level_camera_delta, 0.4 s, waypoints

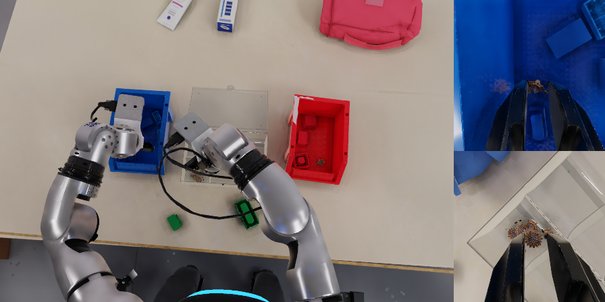R -56 723 203, -32 94 12, 72 16 67, 18. L -208 736 265, -14 91 39, 98 18 -7, 16. Camera 767, 0 95 30, 100 0 0

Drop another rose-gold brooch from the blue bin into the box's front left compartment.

R494502496498499500515 L500490505503499498485
